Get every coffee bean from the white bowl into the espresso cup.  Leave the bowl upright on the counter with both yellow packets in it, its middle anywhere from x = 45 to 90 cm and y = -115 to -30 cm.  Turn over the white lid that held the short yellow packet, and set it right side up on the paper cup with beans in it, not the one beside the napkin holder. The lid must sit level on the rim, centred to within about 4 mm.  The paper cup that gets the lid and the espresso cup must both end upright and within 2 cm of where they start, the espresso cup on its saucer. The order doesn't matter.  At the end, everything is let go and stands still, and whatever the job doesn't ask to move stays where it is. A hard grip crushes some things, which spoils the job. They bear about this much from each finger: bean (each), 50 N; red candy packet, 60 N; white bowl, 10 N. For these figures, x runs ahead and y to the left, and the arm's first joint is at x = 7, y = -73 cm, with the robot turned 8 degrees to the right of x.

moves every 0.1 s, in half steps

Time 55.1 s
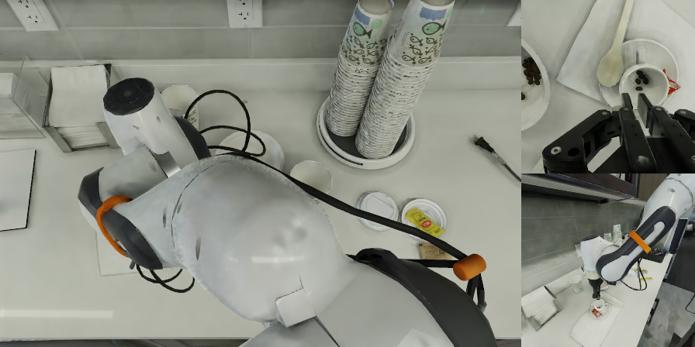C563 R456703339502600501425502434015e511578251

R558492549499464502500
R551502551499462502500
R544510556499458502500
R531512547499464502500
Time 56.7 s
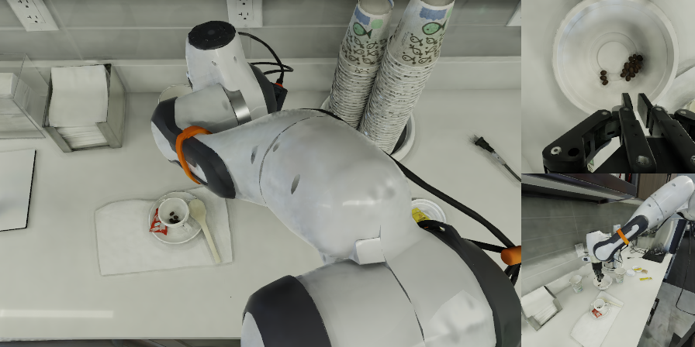C563 R481703363501600501471501404015e522589262

R507506522502486501500
R509506521502486501500
R504506517502488501500
R500504513500490503500
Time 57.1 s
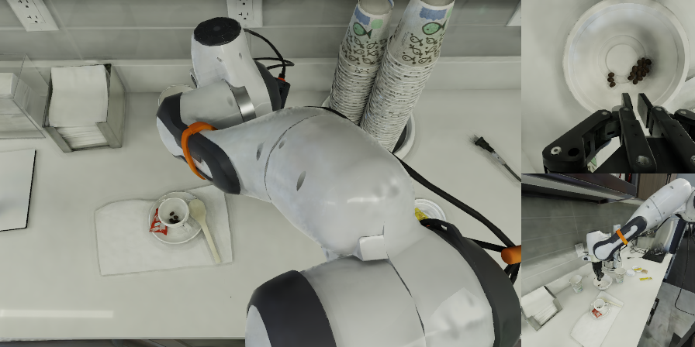C563 R483704365501600501475502403015e522590263

R496504507499492502500
R495504506499494502500
R493504505
R493504505
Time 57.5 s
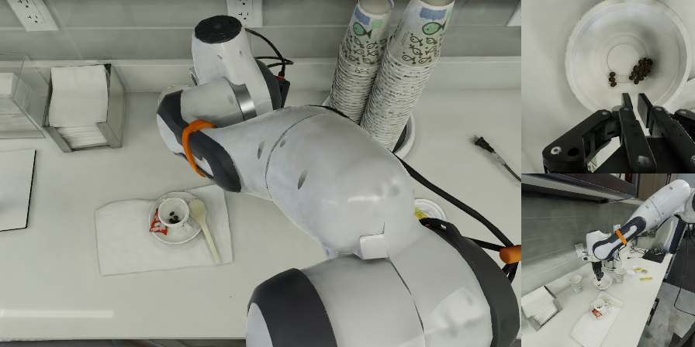C563 R482704366501600501476501403015e522591263

R496504505
R499502502
hold
hold
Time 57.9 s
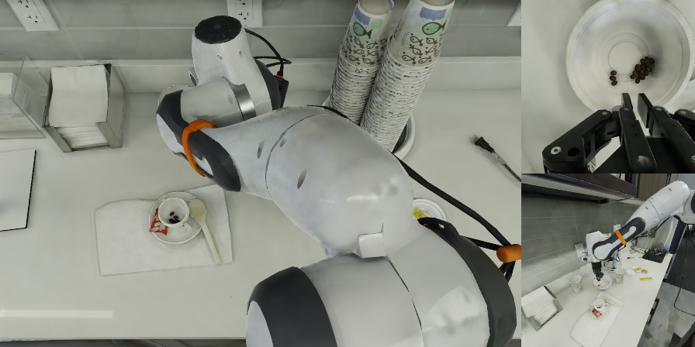C563 R482704366500600501478501402015e522592264

hold
hold
R505508504500512500509
R508516509500522500509
R511526515500538500507
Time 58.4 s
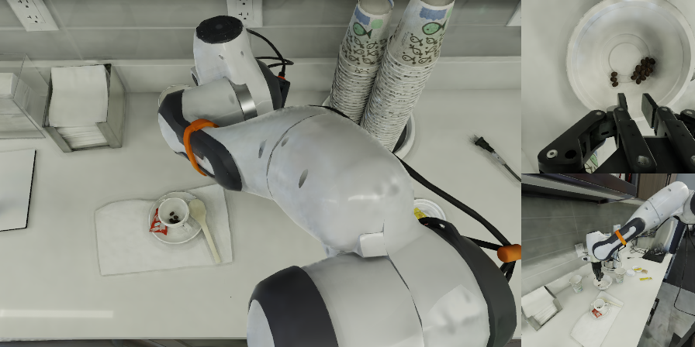C563 R483705367500600501474501403025e522592264

R512534520500548500500
R510550522502548501500
R507558522503542500500
R502558520504534501500
